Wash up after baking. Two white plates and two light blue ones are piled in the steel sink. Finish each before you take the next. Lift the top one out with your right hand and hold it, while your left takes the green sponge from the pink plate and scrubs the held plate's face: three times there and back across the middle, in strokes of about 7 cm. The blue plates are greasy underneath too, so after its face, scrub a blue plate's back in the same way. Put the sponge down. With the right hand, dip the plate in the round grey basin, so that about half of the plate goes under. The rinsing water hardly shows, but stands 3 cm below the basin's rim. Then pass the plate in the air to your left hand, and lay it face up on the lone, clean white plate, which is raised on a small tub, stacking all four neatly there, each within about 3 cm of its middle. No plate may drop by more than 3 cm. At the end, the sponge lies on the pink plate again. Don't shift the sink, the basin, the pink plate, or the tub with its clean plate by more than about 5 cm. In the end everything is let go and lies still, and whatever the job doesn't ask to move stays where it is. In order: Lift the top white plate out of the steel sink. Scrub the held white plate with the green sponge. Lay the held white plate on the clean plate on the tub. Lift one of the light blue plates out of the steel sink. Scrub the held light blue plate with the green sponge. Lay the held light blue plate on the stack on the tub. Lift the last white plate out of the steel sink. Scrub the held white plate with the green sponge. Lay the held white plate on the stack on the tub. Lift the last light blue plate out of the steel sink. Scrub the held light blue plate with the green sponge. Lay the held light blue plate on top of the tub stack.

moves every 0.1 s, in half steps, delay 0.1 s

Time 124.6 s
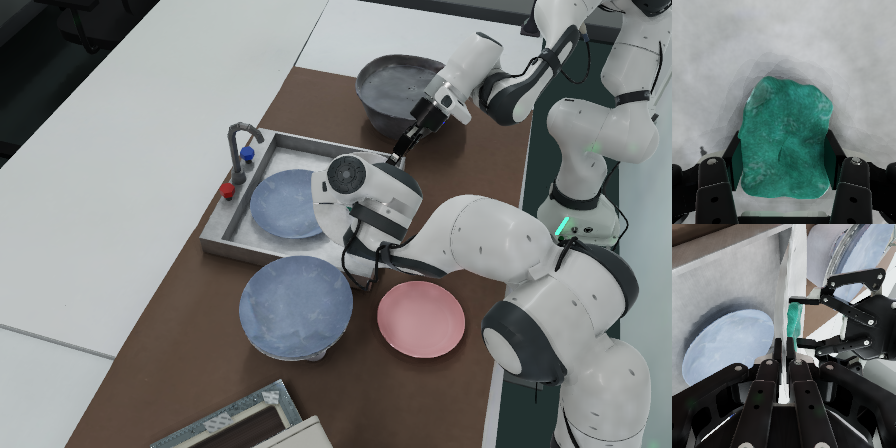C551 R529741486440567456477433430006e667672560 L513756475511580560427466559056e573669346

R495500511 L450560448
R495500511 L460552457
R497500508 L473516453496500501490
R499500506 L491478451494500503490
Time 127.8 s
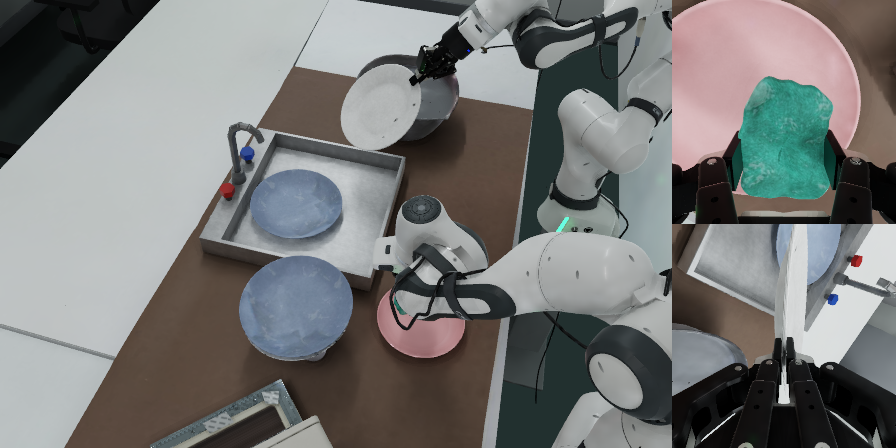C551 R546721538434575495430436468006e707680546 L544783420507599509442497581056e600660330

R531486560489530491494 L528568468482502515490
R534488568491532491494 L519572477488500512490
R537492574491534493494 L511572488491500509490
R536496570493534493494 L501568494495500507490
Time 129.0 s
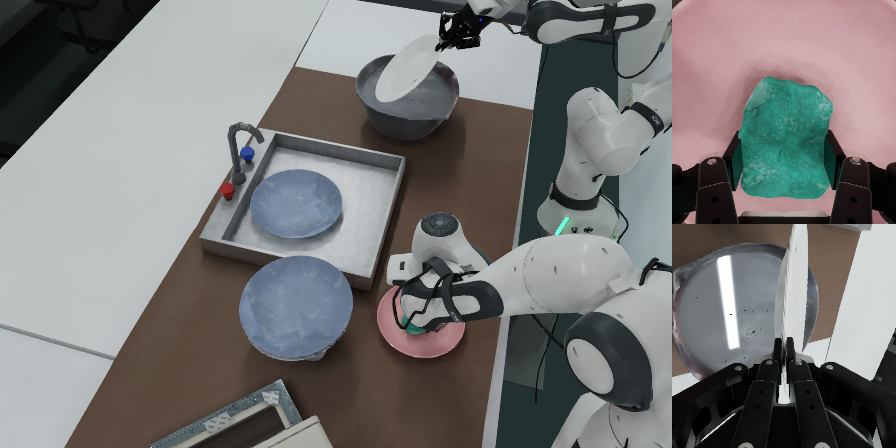C551 R566722573446582519419444514006e715681530 L548797415501600500443500582056e595661334

R509528535495518493494 L498508498500500502526
R507530533497516492494 L498506498500500500526
R502528532497514492494 L500502498500500500521
R500526528497512494494 L500500498500500500509
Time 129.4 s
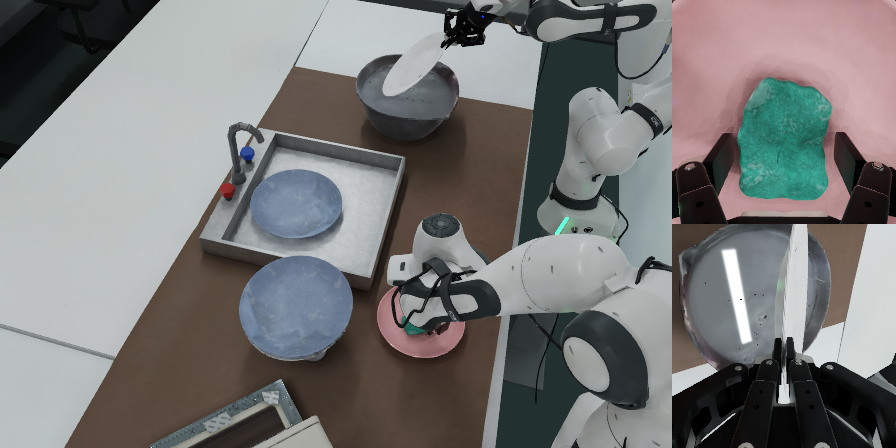C551 R570724579450584522419445522006e716681527 L548798415500600500443500582078e595661334

R497522525497510494494
R495520521497508496494
R495518519499508496494
R495518519499508496494
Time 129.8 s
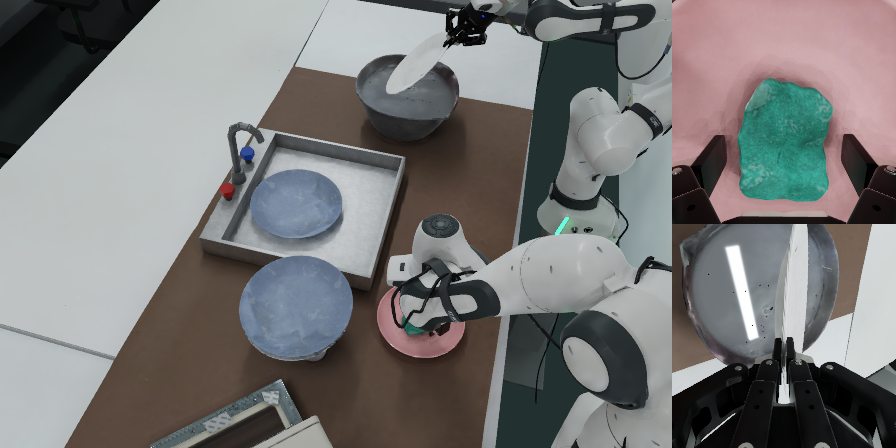C551 R572726582452584523420447527006e715680525 L548798415500600500443500582082e594661334

R495518519499508494494
R490518514499506496494
R487516510499504496494
R485514506
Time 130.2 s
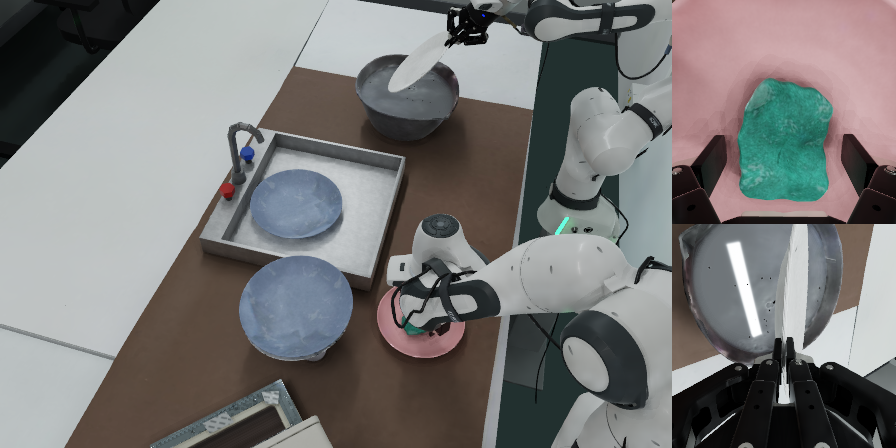C551 R574727584453585525420447529006e715680524 L548798415500600500443500582082e594661334

R484512504
R484512504
R484510504
R484510504
R484504504
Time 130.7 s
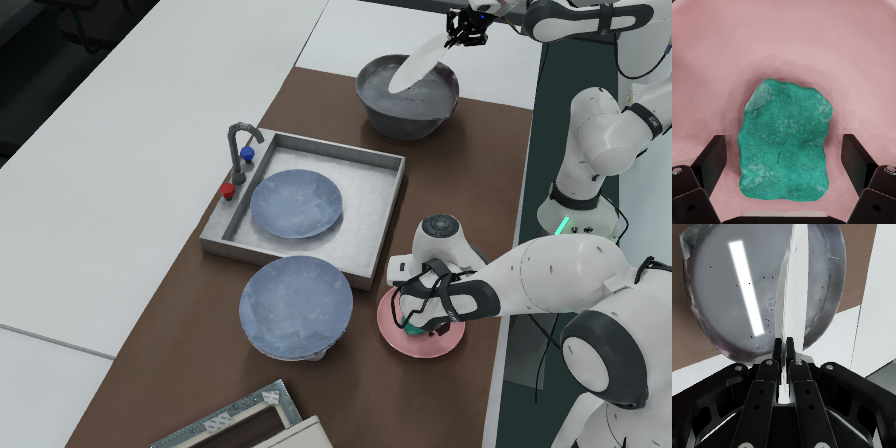C551 R573728585454585525420448530006e714679524 L548798415500600500443500582082e594661334

R486500502
R492498499
R495496497
R499496494
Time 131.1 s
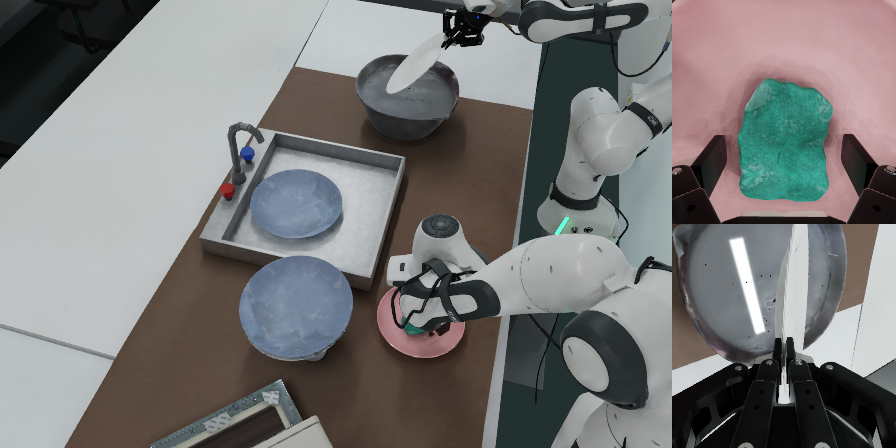C551 R572729586455586526419449530006e712677524 L548798415500600500443500582082e594661334

R501496494
R501498494
R501498492
R501498492
R501498494
R501498494
R503498495
R503498495
R503500495
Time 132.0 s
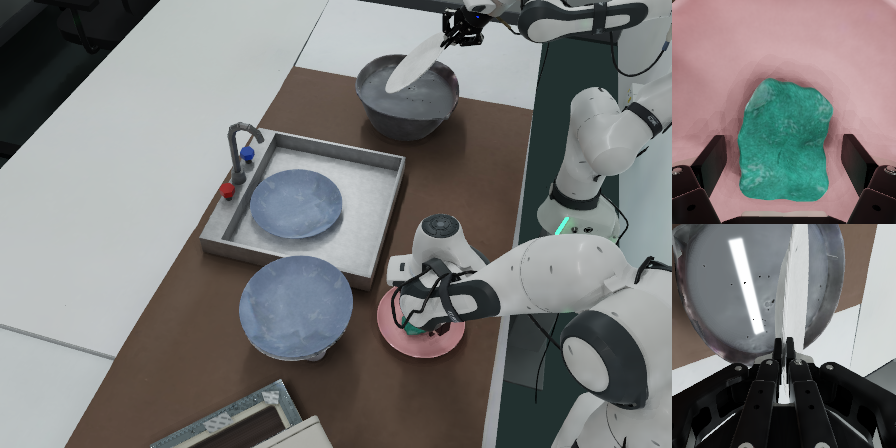C551 R571728586455585526420448530006e712677525 L548798415500600500443500582082e594661334

R503502495
R501504496
R501506496
R501506496
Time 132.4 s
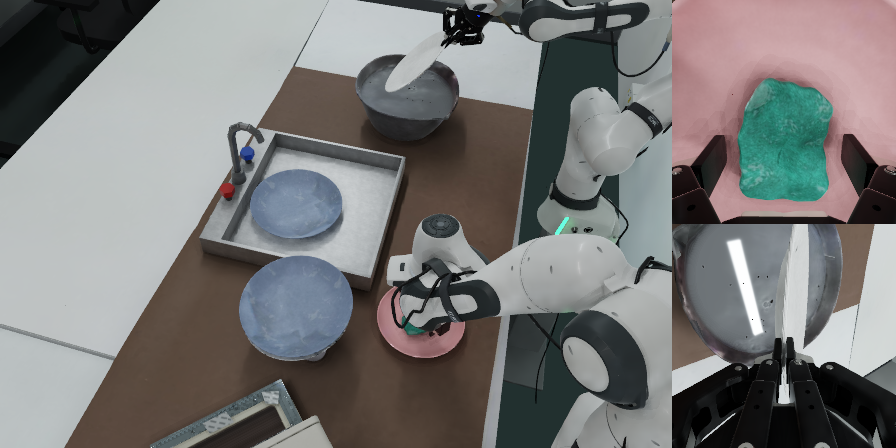C551 R571727585454585525420448530006e712677525 L548798415500600500443500582082e595661334

R504506497
R504504497
hold
hold
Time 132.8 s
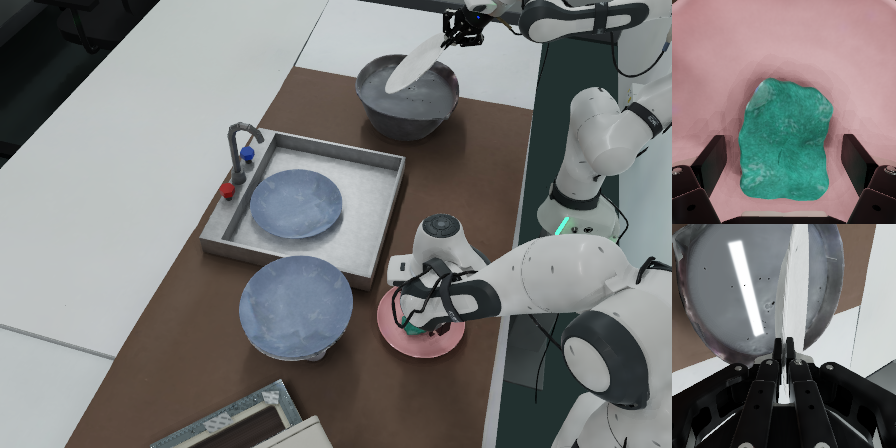C551 R571728585454585525420448530006e712677525 L548798415500600500443500582082e595661334

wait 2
R494528499495506493494 L500480500
R483558496490514487494 L500458500
R475576495488518484494 L500442500
R468592502490518483494 L499426510504496501500
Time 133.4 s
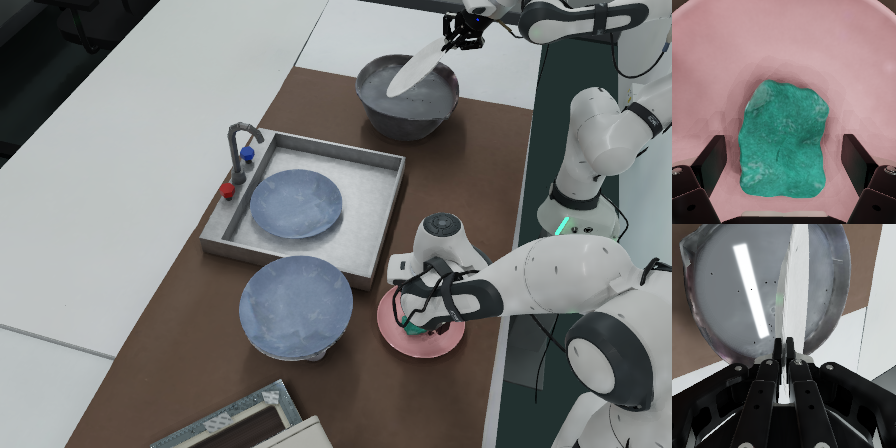C551 R572732583456587523420451534006e711677525 L547796415499600500443499582082e597660333

R465600511492518483494 L499414522510492503500
R468578517496514488494 L501430524510494501500
R472576520499508494494 L500438530514492500500
R478574519502506498494 L495444539518488501500
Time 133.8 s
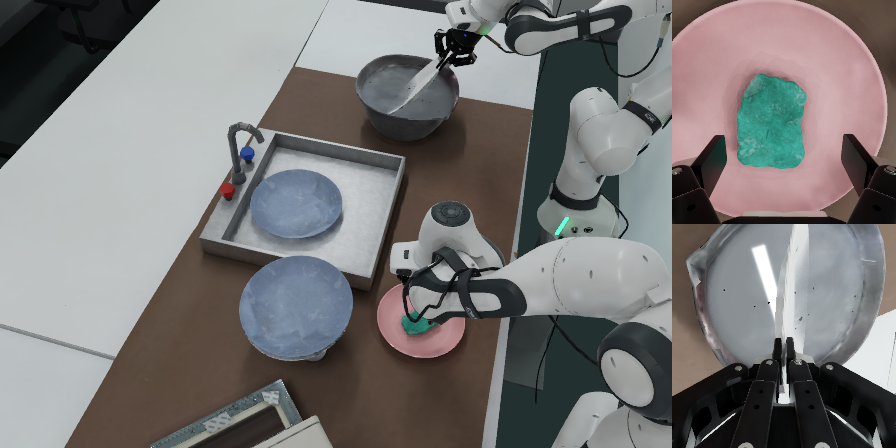C551 R570744582464591521419459542006e704672526 L546786417495600505441493580082e604660329

R484556516 L492446547523486503500
R490536516 L487444554525484507500
R490518518506502499494 L488444556527482508500
R491508519506502499494 L488444556527480508500
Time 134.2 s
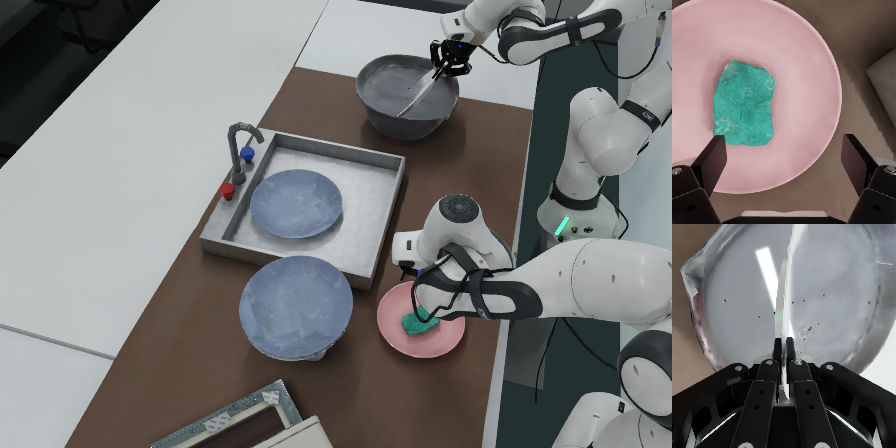C551 R568751582465592519419460543006e700669527 L544778423490598515438482576082e609660326

R490476518506500501494 L491452552525480507500
R490446516506500503494 L496458543521482505500
R489418512507498505494 L497464539521484503500
R493424505506498503494 L502476528514486500500
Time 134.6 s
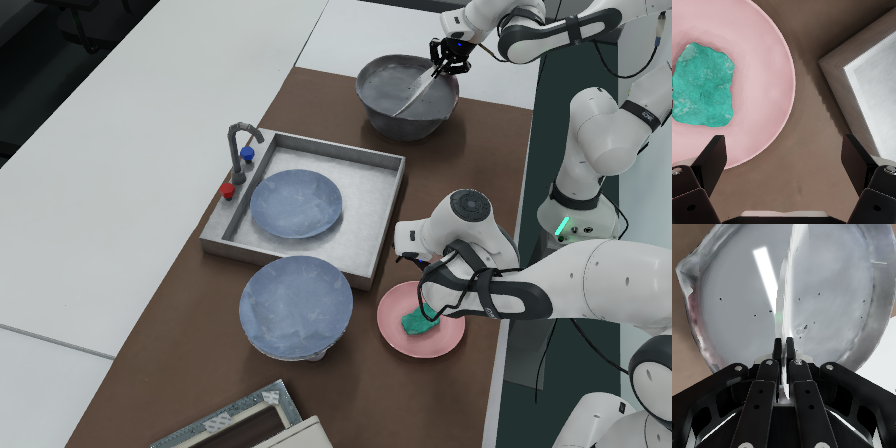C551 R567748583464591521420458543006e700669527 L541770430482595526435469569082e611660324

R494418489506490511494 L502476530514486500500
R492416473505484520494 L500474532516484502500
R493416465503480524494 L501470536519486503500
R489416449502474528494 L501466538521484505460
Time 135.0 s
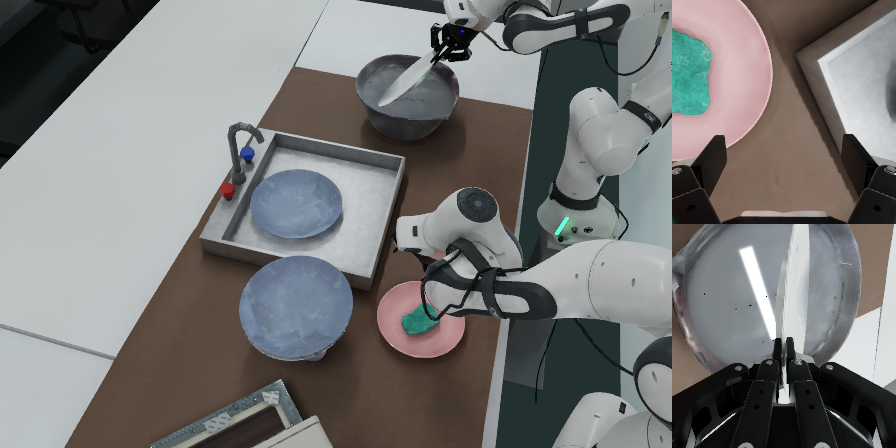C551 R565737583458588523422452539006e704672527 L539765434478592532433462563082e613660323

R483422434502470530494 L499462538521484505460
R483438434502470528494 L500468532519484503460
R475456423499468524494 L500468530519486503465
R470468413499466522494 L498468531519484503480
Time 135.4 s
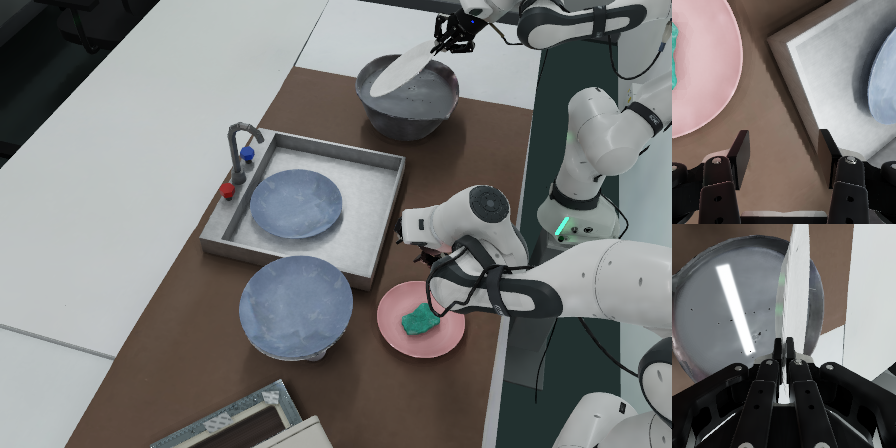C551 R563726576444581518425441531006e712679529 L539759440473587540432453556047e614660323

R465476410499464520494 L496470529519484503490
R461486407497464519494 L496470529519484503500
R460492405497462519494 L494470529519486503500
R460496405494462517494 L494468529519486503500
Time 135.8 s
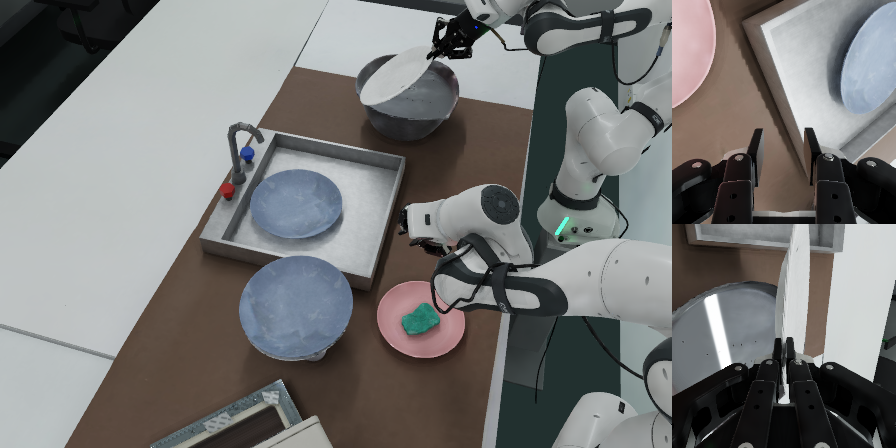C551 R558723563435576509427435520006e716683534 L538754445467582547432445549032e616660323

R470496427496470515494 L495478519514488502500
R472498427496472513494 L495478519514488502500
R469500426496470513494 L495474523514486502500
R464502414496468513494 L494470527517486504500
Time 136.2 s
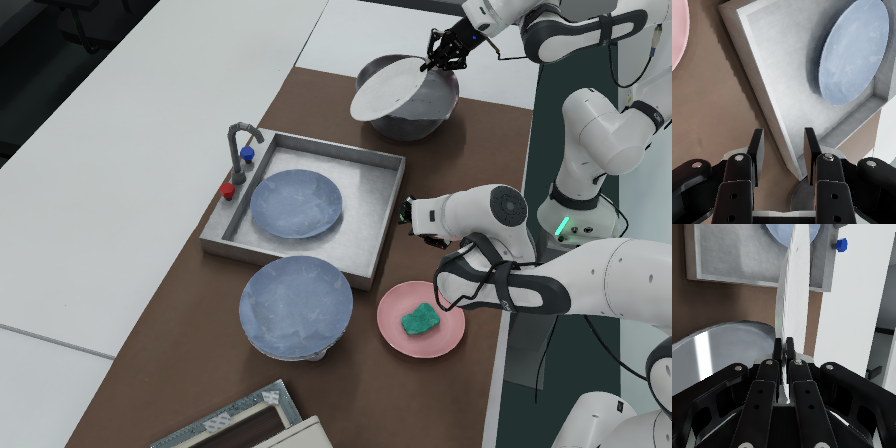C551 R553724552431572498428431512006e714685541 L538749448463577553433439542032e617661324

R470502431495474511494 L495478521514488502500
R470504429495472511494 L495474523514488502500
R466506428495472511494 L493472525516488502500
R460508419495468511494 L492468529519486503500
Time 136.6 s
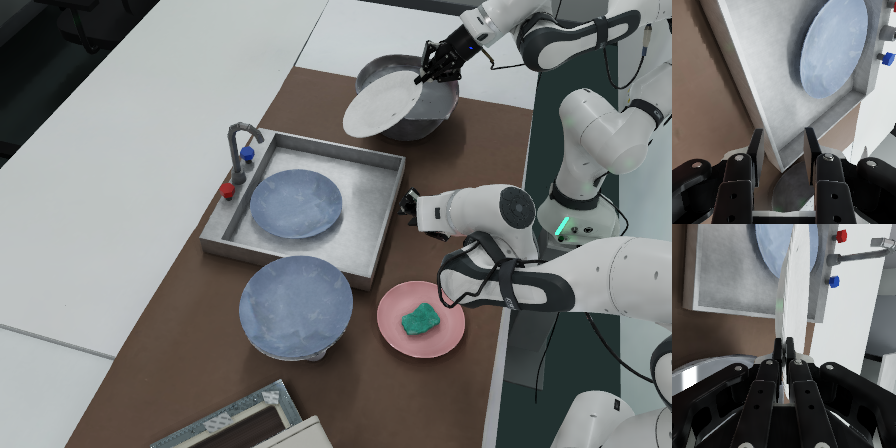C551 R549725540429569487430429505006e711685548 L537744451459571557434434535032e619661325

R467506436497474508494 L493476523514488502500
R465510434497474508494 L493474525514488502500
R460512433497474508494 L492468527515488504500
R453516424497472508494 L493462533519488503500
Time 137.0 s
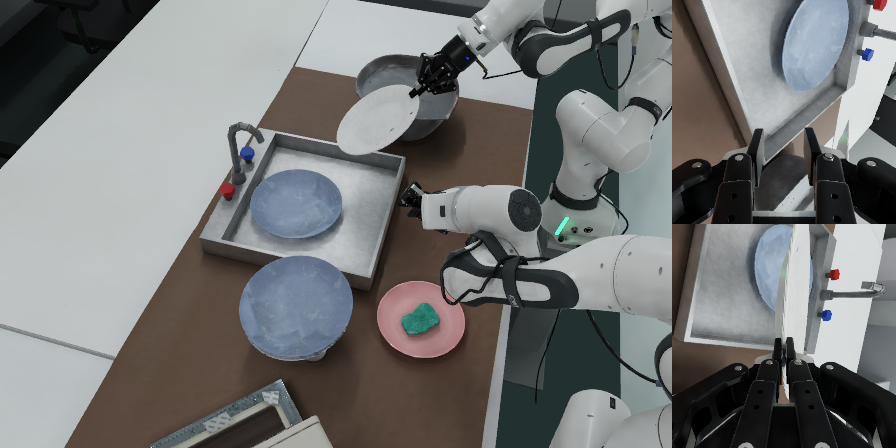C551 R545727529429566475432426498006e706686555 L537740454455565561435429528032e621662327

R459514441499478506494 L492468529514490502500
R455514438499476506494 L492466531514490502500
R453514436501476508494 L491462534516490502500
R448512434501474508494 L491458538519488503500
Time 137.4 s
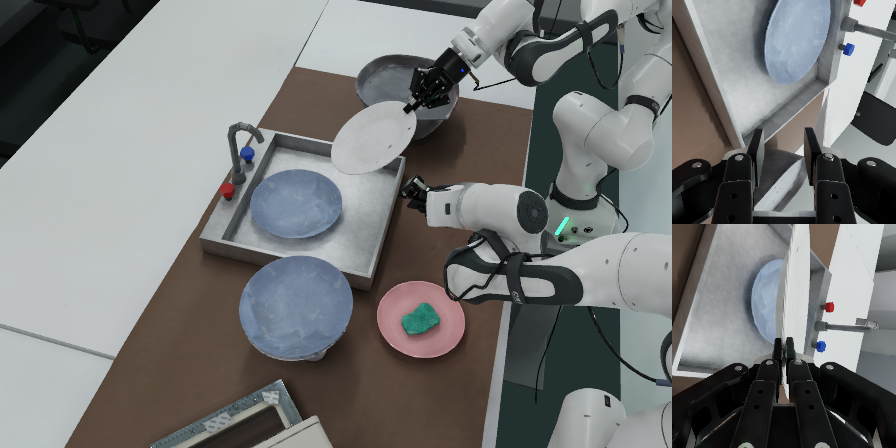C551 R541729518431563464435424493006e699686562 L537736457451559564438425521032e623663329

R452508448501480508494e422484533 L491464534516490502500
R452506456501482508494 L491476525512490498500
R455504466503484508494 L492484517508492497500
R458502472505486507494 L494488515505494495500
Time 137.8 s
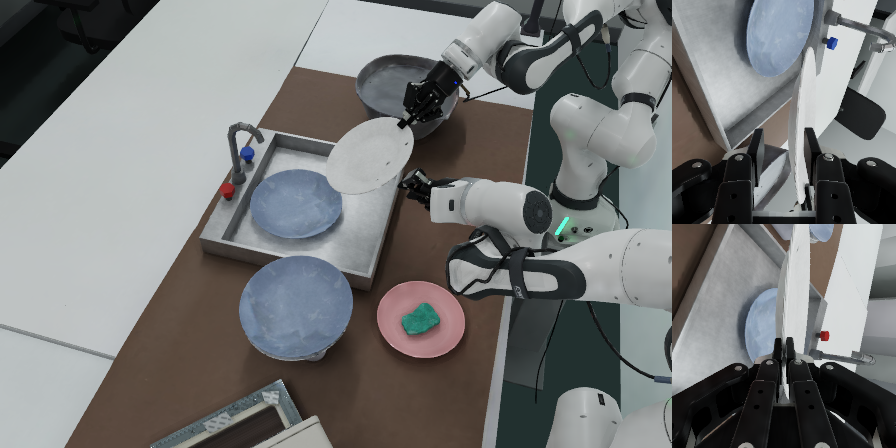C551 R537732507434560455437423488006e690685568 L537733460448554566440422516032e625664331

R460500477505488507494 L494488513505494495500
R463498483505490507494 L494488513505494495500
R466498491507492509494 L494488513505494495500
R469498494507494507494 L496490513503494495500
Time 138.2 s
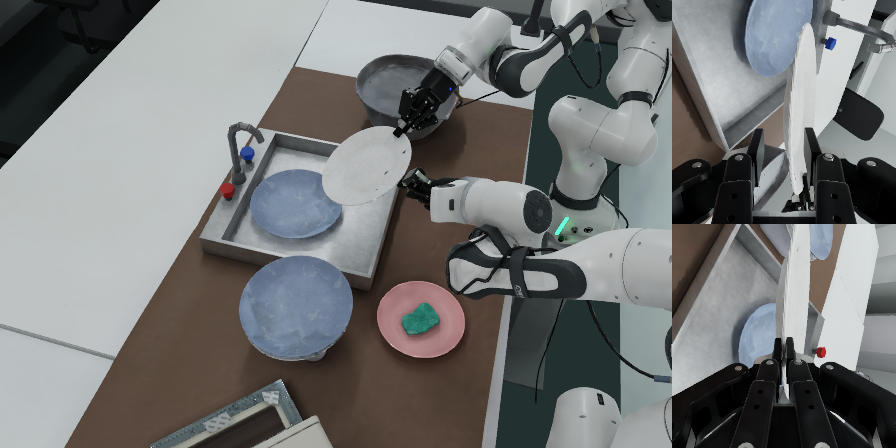C551 R535733502437559450439422485006e683686571 L536732461447553566439422515032e626664332

R469498494507494507494 L497496508
R469498494507494507494 L499500504
R467498495507494507494
R469496498507496507494
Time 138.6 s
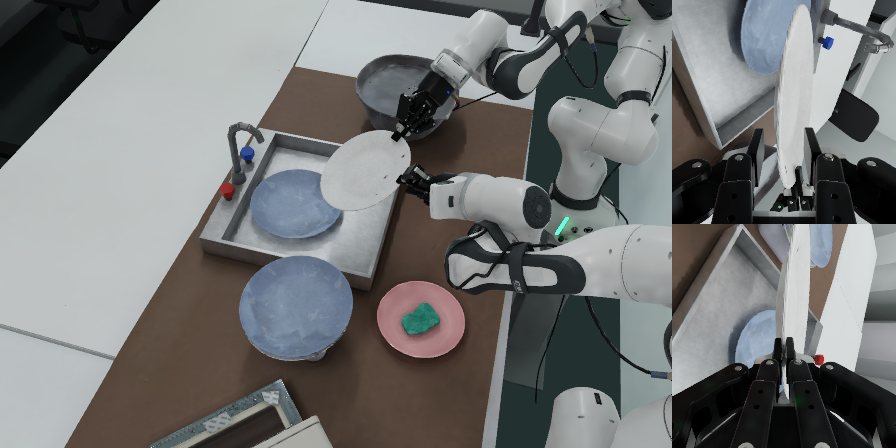C551 R534733499438558447440422483006e680686573 L536731462447553566438422512032e626665333

R472496504507498507494
R475494510507500507494
R477494511507500507494
R478494513507500507494
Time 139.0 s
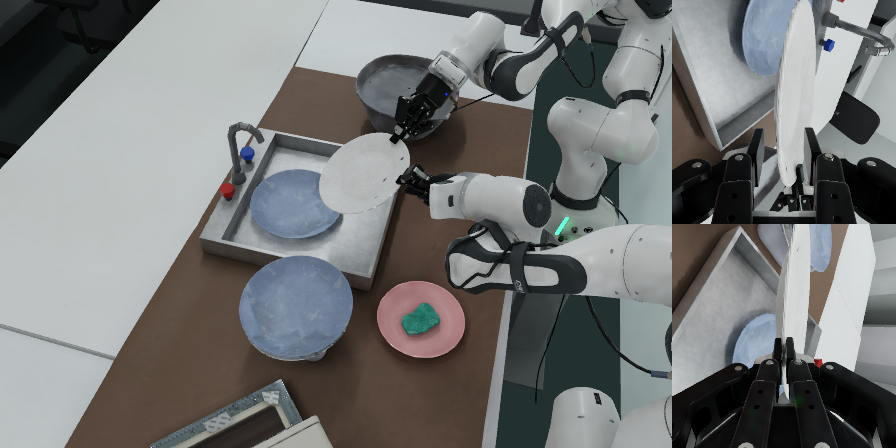C551 R533734498439558446441421483006e678686573 L536731462446553565438423512032e626665333

R478494513507500507494
R479496511507500505494
R485498506
R492500501
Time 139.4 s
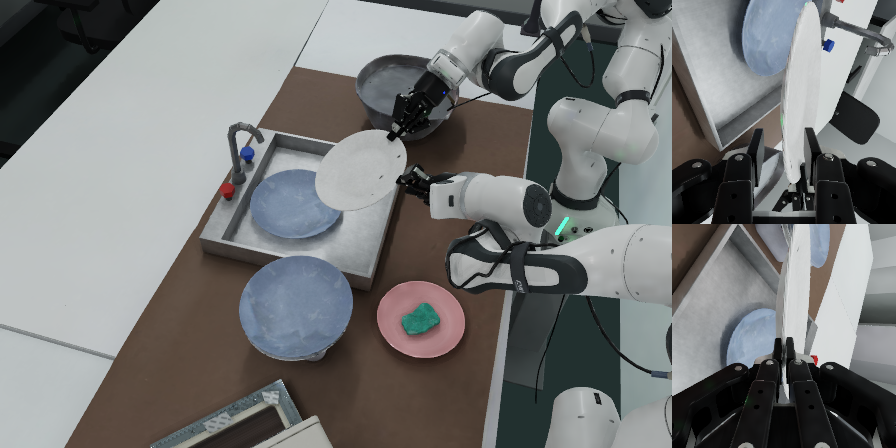C551 R531733499437557448443420481006e677685573 L536731462446553565438423512032e626665333

hold
hold
hold
hold
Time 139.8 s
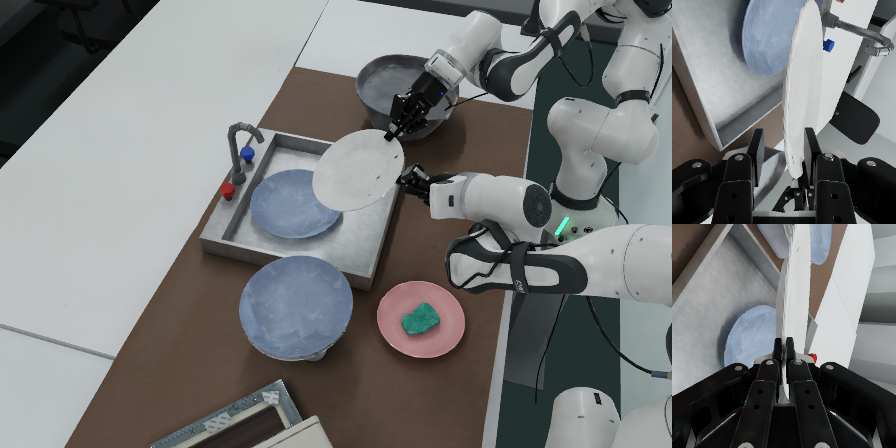C551 R529733499437558449443420480006e676683572 L536731462446553565438423512032e626665334

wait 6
L488510514
L474522528
L459530540498500500500
L447530554
L456514548
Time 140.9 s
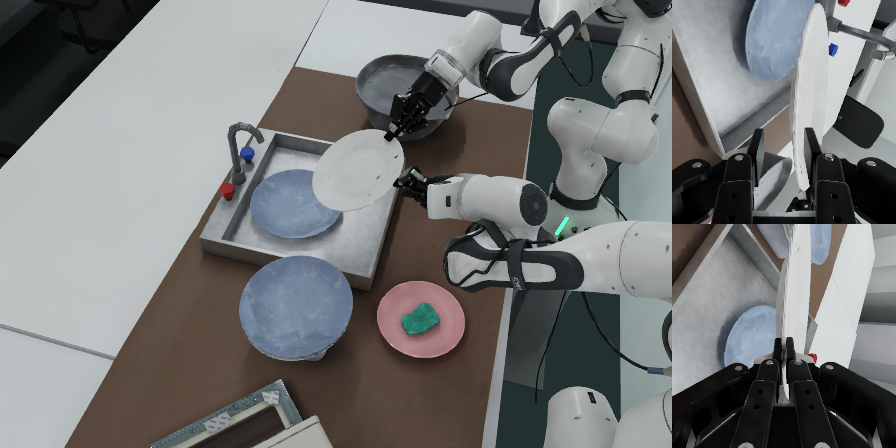C551 R529733499437558449443420480006e676683572 L534735463445555563439422514032e626666337

L471500540506504497500
L486488530508506497500
L496484527508506497500
R504504499 L499486522508508497500
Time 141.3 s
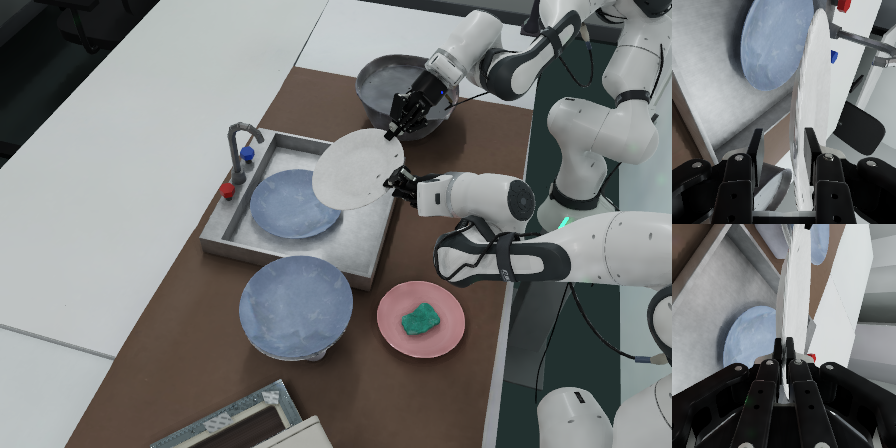C551 R530733499437557448443420480006e676684572 L529738466444555561439422514032e624667343

R502504500 L497488523508506497500
L497490519505506495468
L494496513505504495468
L497500506503502495468
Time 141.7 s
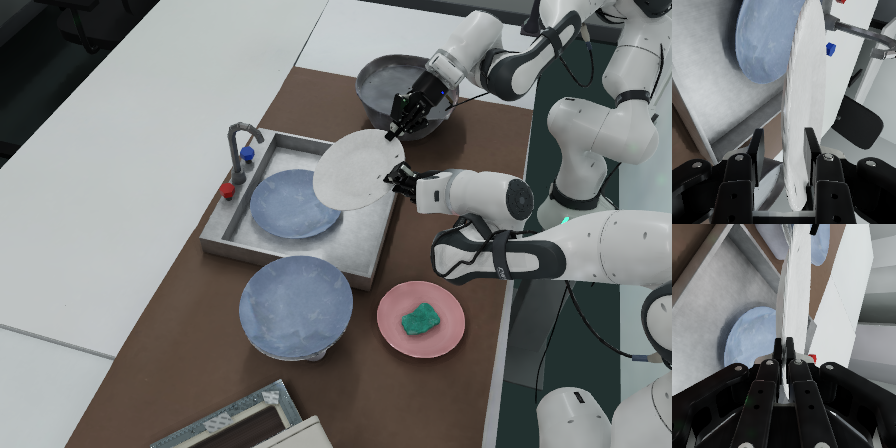C551 R530733499437558448443420480006e677684572 L529736468445554564439422514024e622666343

L498502502502502498483
L502502500500500500494
L502500500498500500494
L504500497498498502494
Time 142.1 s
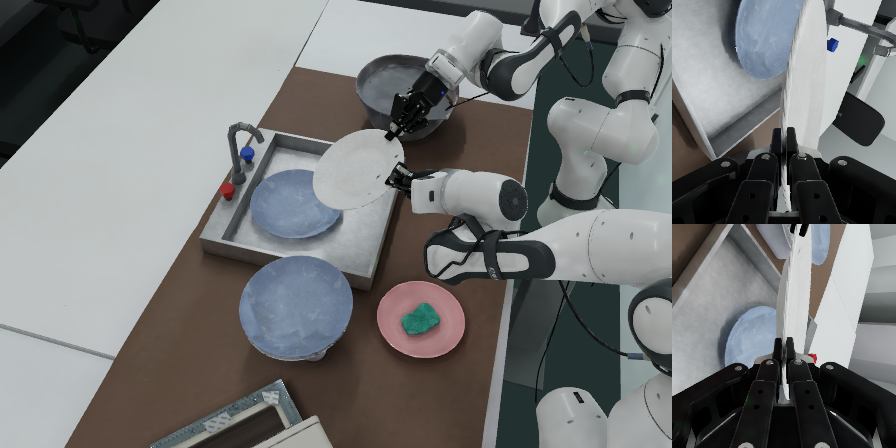C551 R530733499437558448443420480006e677684572 L529736469447554565438423513006e618665343

L504498497
L502498498
L502498498
L502500498
R500500498500500500521 L502498498
R500500498500500500521
R500500498500500500521
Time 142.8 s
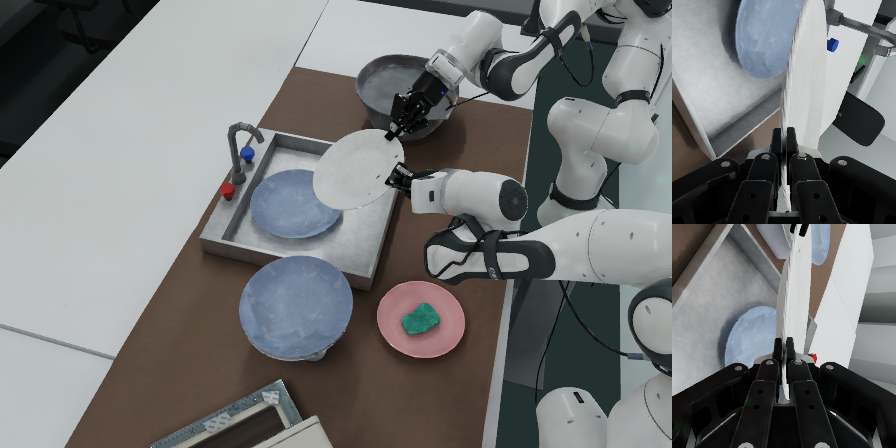C551 R530733499437558448443420480012e677684572 L529737469447554565438423514006e618665343

R500500498500500500509 L497496496
L493492495
L491492495
L491494495
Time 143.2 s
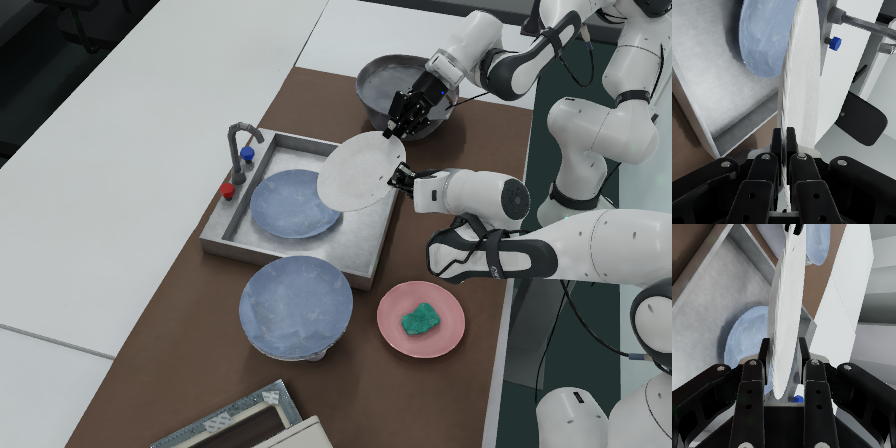C551 R530733499437558448443420480027e677684572 L530737470447555565438423514006e619665343

L491496495
L493496495
L495498497
hold
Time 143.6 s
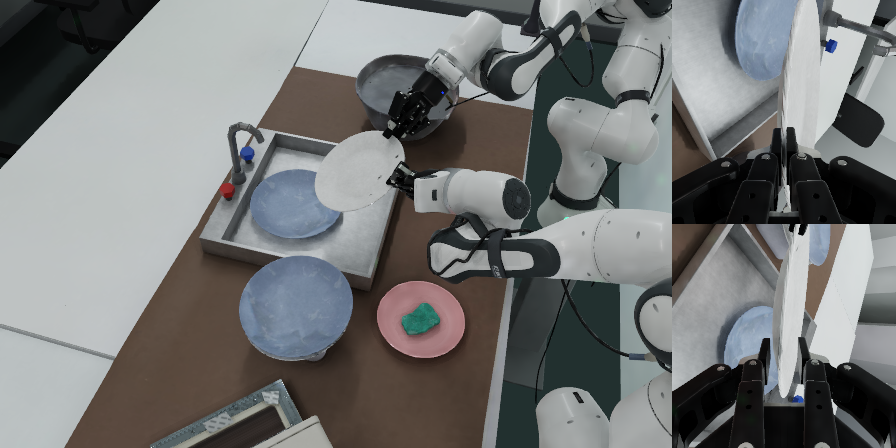C551 R530733499437558448444420480027e677684572 L529736469446554564439422514006e620666343

R517486520
R534474540
R544466554
R522494556496498501500 L488508473499494504495
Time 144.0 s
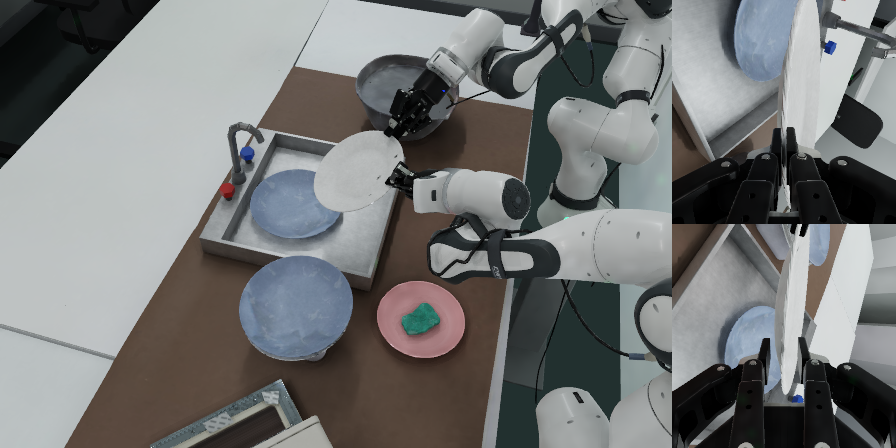C551 R531731501437558448443420480027e678685573 L529736469446554564438422513005e621666343

R494526545496496503500 L476516447495488507495
R468560531494494503500 L467524422493482511495
R468558515 L474522429493484511495
R453558511498496502495 L477524422492482515495
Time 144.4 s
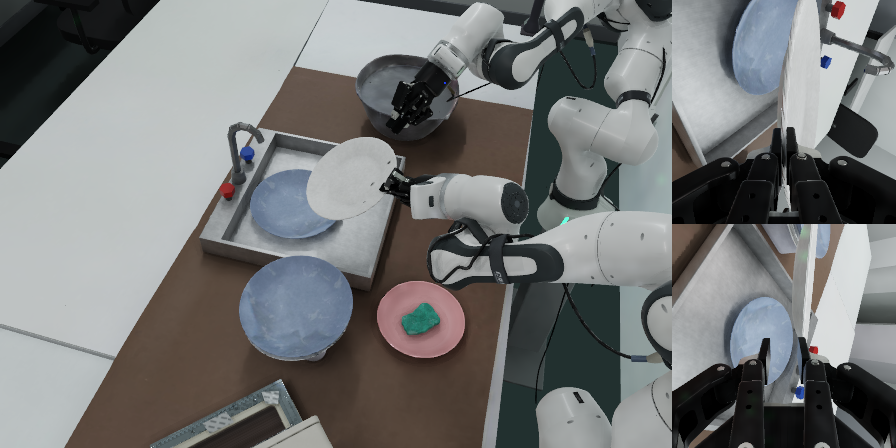C551 R532734508437556446444419481027e682691576 L525738464442554561439422511005e623667344

R443558514503500504495 L477524418492482515495
R433566526505502503495 L471528407492478517495
R441556526506502503500 L475522423494482515495
R438562531512504502500 L473524419494480515495
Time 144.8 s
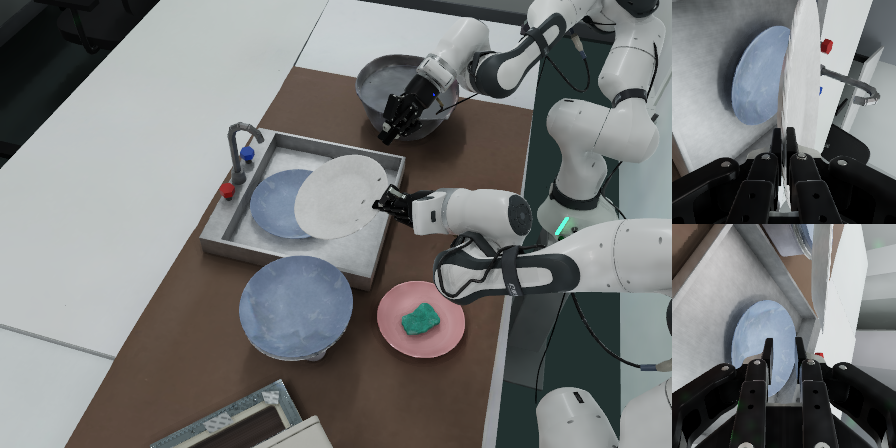C551 R527743507438553442445418483021e673693580 L520741453434553553442419509005e632670345

R434564535518506501500 L470524415494480517495
R429574540520508501500 L465530406494478517495
R440560537520508501500 L473528425494482515495
R438564537526510500500 L473530425494482515495
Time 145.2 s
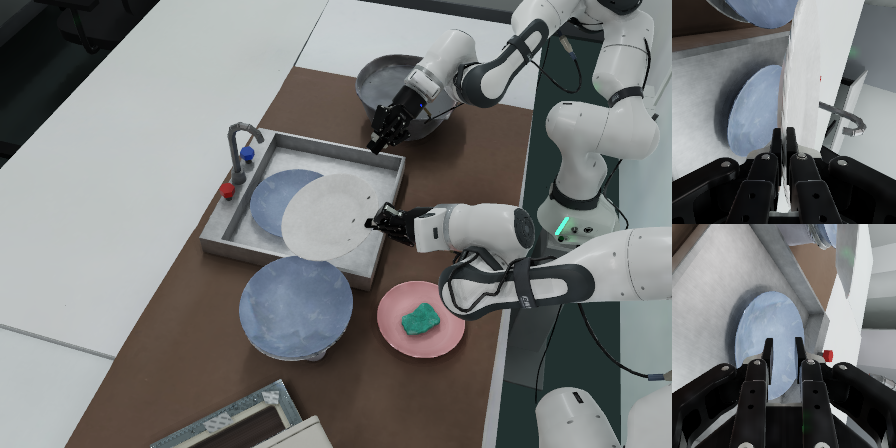C551 R521752509438554443444419483021e664693581 L516743442426551545446416505005e639675347

R439566539530512500500 L475534423492482517495
R434576546534514499500 L470538413492480517495
R443560542531512502500 L478532428492484515495
R443560540531512502500 L475532425492484517495
